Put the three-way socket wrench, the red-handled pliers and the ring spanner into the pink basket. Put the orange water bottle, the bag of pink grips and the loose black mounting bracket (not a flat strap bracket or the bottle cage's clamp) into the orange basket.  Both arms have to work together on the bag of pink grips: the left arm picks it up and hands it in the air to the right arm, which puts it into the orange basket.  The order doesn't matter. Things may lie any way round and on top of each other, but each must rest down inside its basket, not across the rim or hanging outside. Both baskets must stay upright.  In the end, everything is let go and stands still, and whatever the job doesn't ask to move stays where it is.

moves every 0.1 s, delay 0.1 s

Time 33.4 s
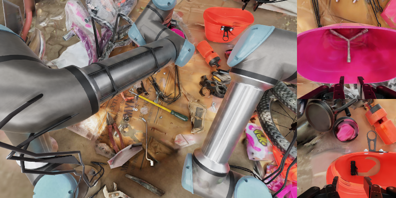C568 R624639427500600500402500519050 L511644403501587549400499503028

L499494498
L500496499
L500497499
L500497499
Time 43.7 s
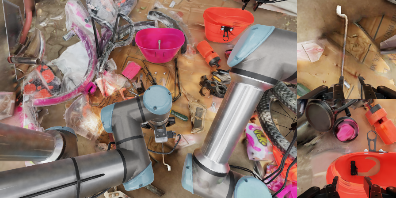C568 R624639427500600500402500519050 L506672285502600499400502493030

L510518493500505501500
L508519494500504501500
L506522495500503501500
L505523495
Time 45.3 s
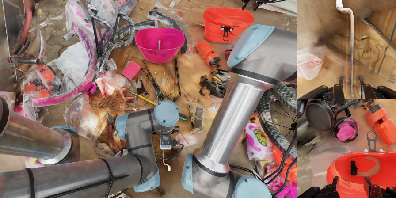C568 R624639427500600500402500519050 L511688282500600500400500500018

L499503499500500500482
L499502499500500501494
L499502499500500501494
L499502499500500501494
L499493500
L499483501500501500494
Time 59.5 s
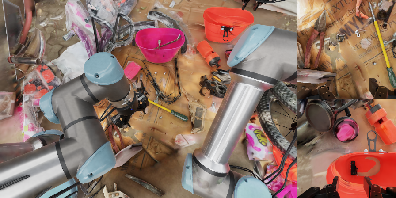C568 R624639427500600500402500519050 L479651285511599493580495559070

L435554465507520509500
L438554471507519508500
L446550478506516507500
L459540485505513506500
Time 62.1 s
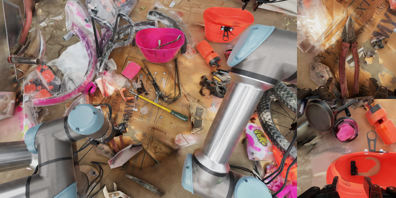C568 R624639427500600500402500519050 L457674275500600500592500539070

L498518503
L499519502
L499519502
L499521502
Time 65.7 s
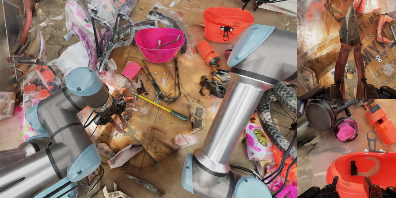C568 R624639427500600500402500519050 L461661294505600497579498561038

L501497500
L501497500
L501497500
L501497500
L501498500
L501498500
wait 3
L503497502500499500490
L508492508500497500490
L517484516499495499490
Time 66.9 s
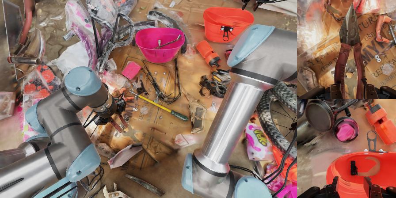C568 R624639427500600500402500519050 L462660294505600498579497562038

L528474527499492499490
L540465540498488498490
L551457553498485498490
L560452566498482497490
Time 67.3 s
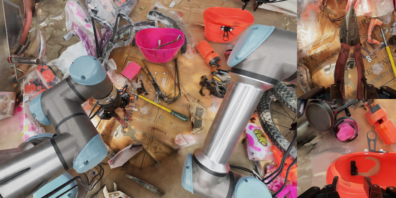C568 R624639427500600500402500519050 L471652303507600497573497568038

L567450578498479497490
L572450589498477496490
L575453599497475496490
L558466579498481497490
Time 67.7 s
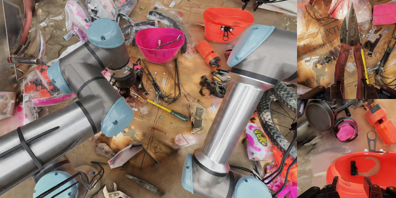C568 R624639427500600500402500519050 L488640323511599497559496581038

L557471585497480496490
L556477592497479496490
L559481603497477496490
L559486613497476496490
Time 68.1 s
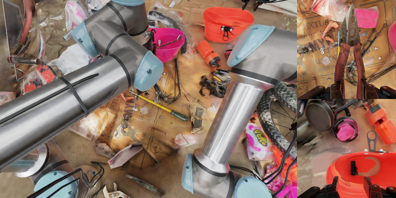C568 R624639427500600500402500519050 L500633341514599497546496589038

L555493616497475496490
L549500615497476496490
L541507609497477496490
L533512601497479496490
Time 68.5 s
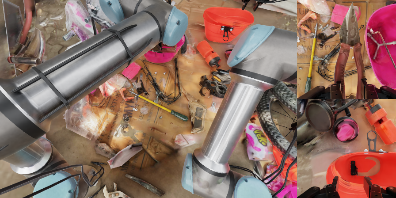C568 R624639427500600500402500519050 L515631372518598498525497597038

L526515590497481496490
L519516577497483497490
L514516561498486497490
L509513544498490498490
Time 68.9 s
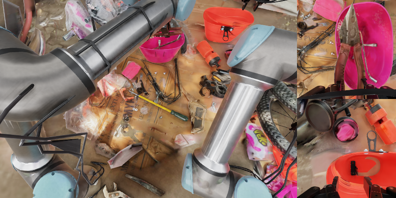C568 R624639427500600500402500519050 L520634389521598499512499599038

L505510528499494499490
L502507516499497499490
L500504509
L499503505
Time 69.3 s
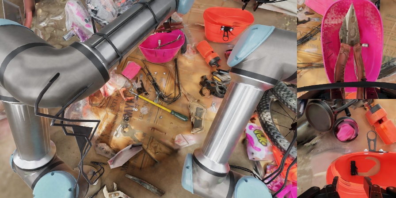C568 R624639427500600500402500519050 L522636396523597499507500600038

L499502503
L499502502
L499502501
L499502501
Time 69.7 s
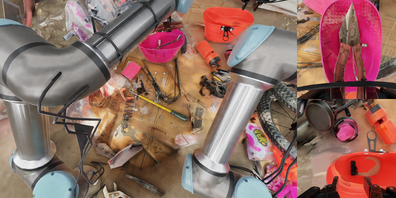C568 R624639427500600500402500519050 L521636396523597499507500600038

L499502500
L499502500
L499502500
L499502500
L499502501
L499502501
L499502501
L500502500
L500502500
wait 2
L500507500500500496490
L501513500499500491490
L501517500499500487490
L501519500499499484490
L501519500500499483490
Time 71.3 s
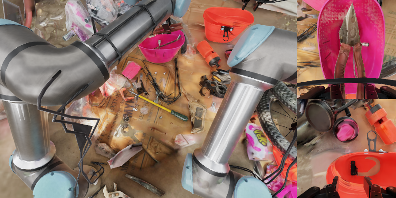C568 R624639427500600500402500519050 L522640396530595498507500600038

L501519500500500482490
L501520500500500482490
L501520500500500483490
L501520500499500483490
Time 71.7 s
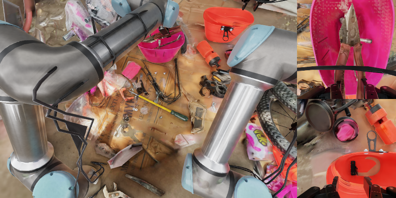C568 R624639427500600500402500519050 L522646397545589497506500600038

L500517500499500486490
L500520500499500488490
L500521500500500491490
L500522500500500492490
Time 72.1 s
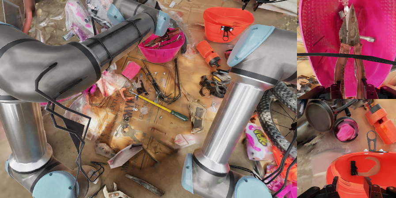C568 R624639427500600500402500519050 L522650397554584497506500600038

L500523500500500493490
L500524500500500494490
L500524500500500494490
L500518500500500496490
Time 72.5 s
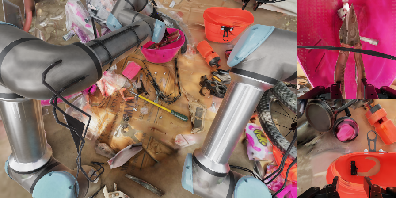C568 R624639427500600500402500519050 L522656397559581497506499600038

L500516500
L500515500
L500513500
L500512500
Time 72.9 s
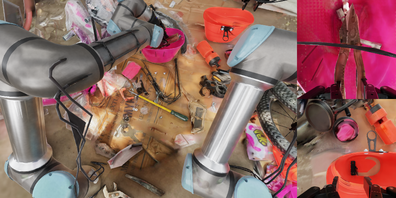C568 R624639427500600500402500519050 L522660397560580497506499600038

L500509500499500500522
L500506500499500500522
L500505500499500500522
L500504499500500500522
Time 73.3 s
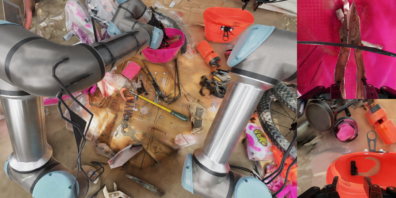C568 R624639427500600500402500519050 L522661397561580496506500600047

L500504499500500500521
L500501500500500500505
L493491500
L487481501
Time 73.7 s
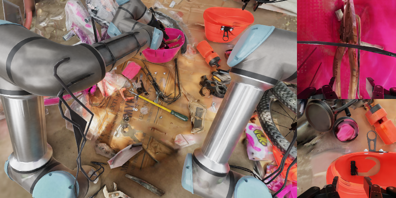C568 R624639427500600500402500519050 L522662396560580496506500600060

L482463499499498501527
L479445498499496502527
L472434492498491505527
L466429486496486508527
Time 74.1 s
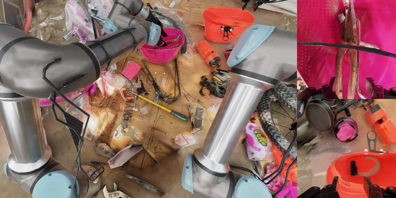C568 R624639427500600500402500519050 L518653396560580497504501600071

L460428481495482511516
L456429477494479512500
L454430475493478513500
L454430474493477514500
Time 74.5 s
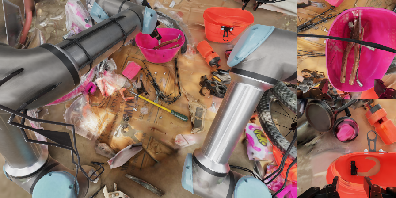C568 R624639427500600500402500519050 L508636392552585502489505599087

L457434475494478513500
L460439477494480512500
L471454484496485509500
L481469489498490506500
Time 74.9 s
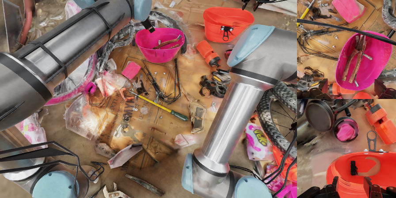C568 R624639427500600500402500519050 L498621386542591505471508595087

L489482494499495503500
L495490497
L498494498
L499495499
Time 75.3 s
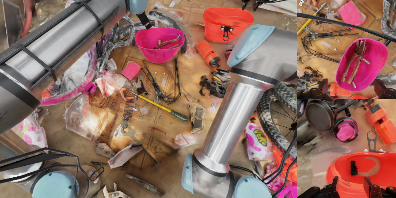C568 R624639427500600500402500519050 L496618385539592506467508594087

L499496499
L499497500
L500497500
L500497500
L500497500
L500497500
L500497500
L500498500
L500498500
hold
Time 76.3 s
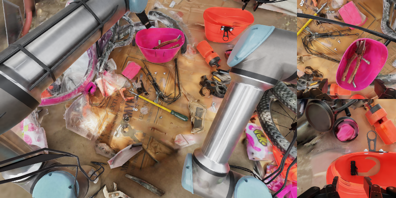C568 R624639427500600500402500519050 L496617385539592506467508594087

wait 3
L498507499499498501500
L492527498496492505500
L482555494492485509500
L471585489489476514500
L459611482487468519500
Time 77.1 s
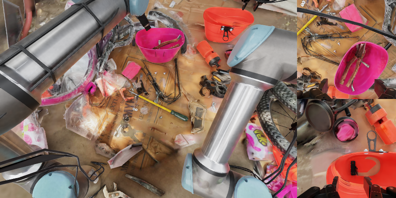C568 R624639427500600500402500519050 L492627384533594505456510589087

L449626474486463523500
L458601477490470518500
L453599472491470519500
L452592469493471519500
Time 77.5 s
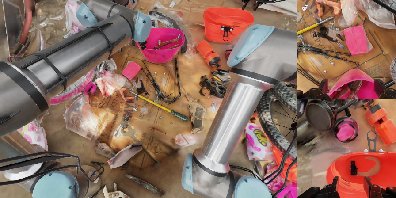C568 R624639427500600500402500519050 L482650379518598503434509574087

L452585468494472518500
L459570472495477515500
L471548480497484511500
L482530487498491507500
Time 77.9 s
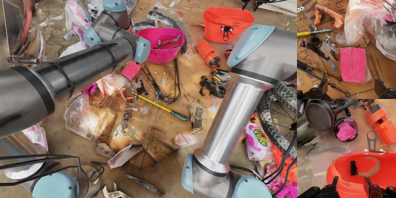C568 R624639427500600500402500519050 L472669372503600501419502558087

L490517493499495504500
L495510496
L497506498
L499504499
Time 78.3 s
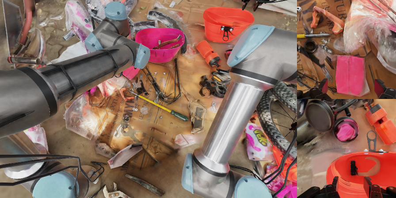C568 R624639427500600500402500519050 L470672371500600500416500555087

L499503499
L500503499
L500502499
L500502499
L500502499
L500502499
L500502499
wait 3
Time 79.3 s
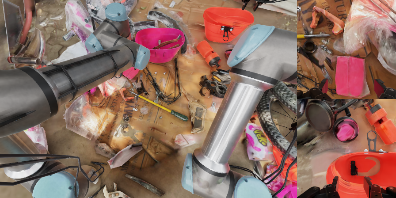C568 R624639427500600500402500519050 L470673371500600500416500554087

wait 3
L499505500
L498511499
L497517499
L497521498
L496523498
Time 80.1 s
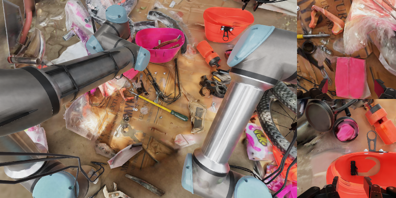C568 R624639427500600500402500519050 L469677370500600500416500555087

L497518498
L497518499
L498519499
L498521499
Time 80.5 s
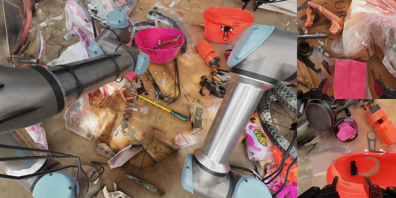C568 R624639427500600500402500519050 L469681370500600500416500555087

L498523499
L498524499
L498519499
L498517500
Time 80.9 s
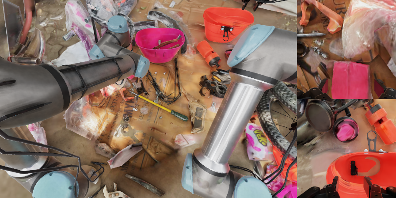C568 R624639427500600500402500519050 L468686370500600500416500555087

L499515500
L499513500
L499511500
L499508500500500500460
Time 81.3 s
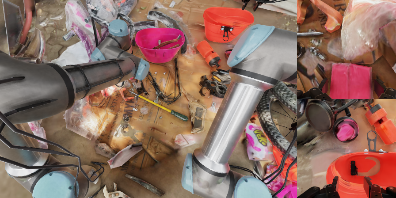C568 R624639427500600500402500519050 L468690369500600500416500555087

L499505500500500500460
L499503500500500500460
hold
L500501500500500500460
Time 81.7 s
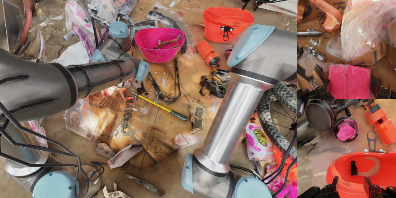C568 R624639427500600500402500519050 L468691370500600500416500555066

L499499499500500500460
L499499499500500500460
L499499499500500500460
L499492499
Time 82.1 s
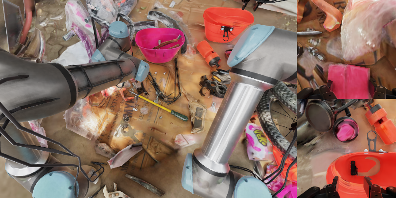C568 R624639427500600500402500519050 L468691369500600500416500555066

L499484499
L499468500
L500453501
L501437502
L501426501
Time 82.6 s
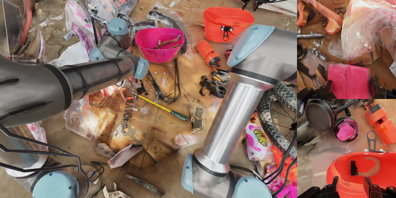C568 R624639427500600500402500519050 L468682369500600500416500555066

L500418501
L500413501
L502411501501501499490
L504410501501502498490
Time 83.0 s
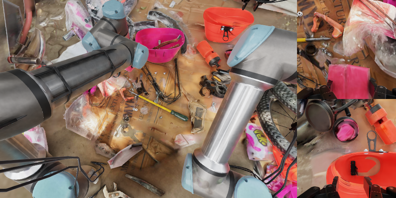C568 R624639427500600500402500519050 L468665369500600500416500555066

L512417501502505496490
L519423502503508494490
L517444501503507495490
L514462501502505496490
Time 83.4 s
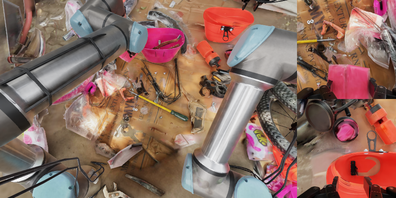C568 R624639427500600500402500519050 L471646370503600501419502558066

L508477500502503498490
L504487500
L502492500
L501494500
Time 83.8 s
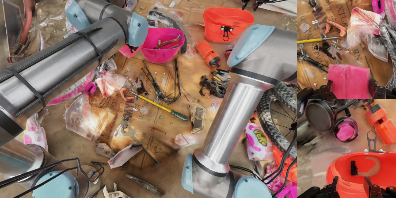C568 R624639427500600500402500519050 L473642370505600502420502560066

L501495500
L501496500
L501497500
hold
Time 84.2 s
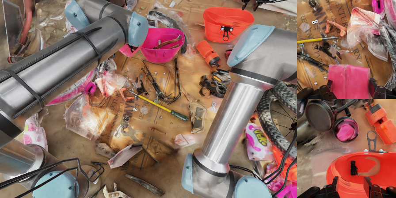C568 R624639427500600500402500519050 L473641370505600503420502561066

hold
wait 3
L505502501500502498490
L519504505501507493490
L541506510502515487490
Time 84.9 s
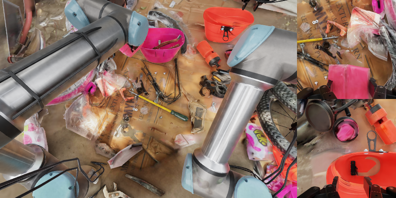C568 R624639427500600500402500519050 L474640370506600503421503561066

L566508515504524479490
L588507518508533473490
L606503519512541467490
L615498516516546463490
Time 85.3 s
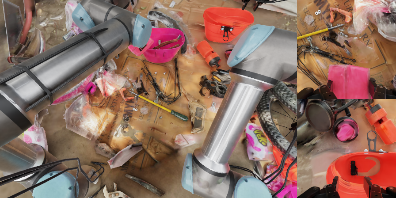C568 R624639427500600500402500519050 L490642374525597504437513577066

L616493511520549462490
L610488505522548462490
L597485500523545465490
L579484496522538470490
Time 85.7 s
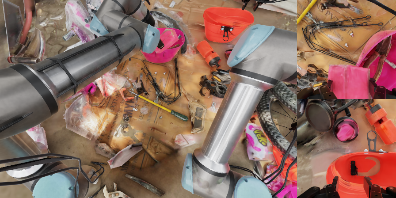C568 R624639427500600500402500519050 L518640376555583502477513596066

L558487495518529477490
L537491495512519485490
L521495497507511491490
L511498498504506496490
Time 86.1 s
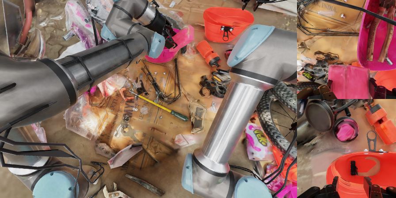C568 R624639427500600500402500519050 L531637375570572498501501600066

L505500499502503498490
L503501500
hold
hold
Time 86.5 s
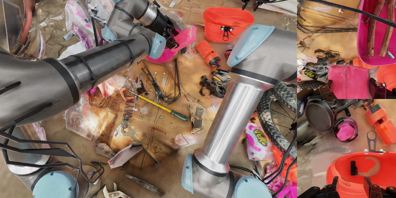C568 R624639427500600500402500519050 L532636375571571498503500600066

hold
R496499498500500501500
R484497493500498505500
R467493485500497510500
R445487474501495516500
R424482462501493521500
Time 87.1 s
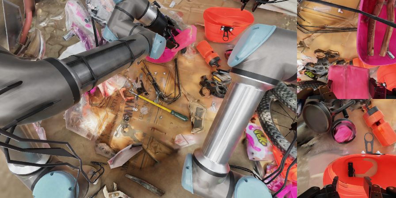C568 R617638424493600500402493517050 L532637375571571498503500600066

R404477450501492526500
R389472438502492531500
R411477449502494525500
R404475441502494527500
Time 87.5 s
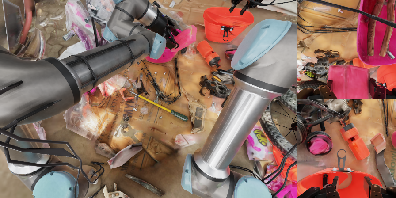C568 R594632411471596500405471510050 L532637375571571498503500600066

R400474435503495528500
R391471425503495530500
R413477439503496524500
R414477436503497524500
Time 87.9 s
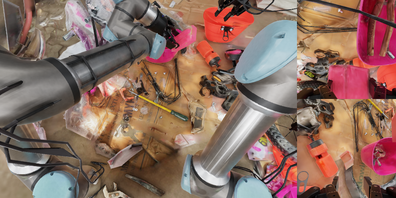C568 R570626396450586500414450506050 L532637375571571498503500600066

R418478437503498524500
R421479437503498523500
R430481442503499521500
R446486454502499516500
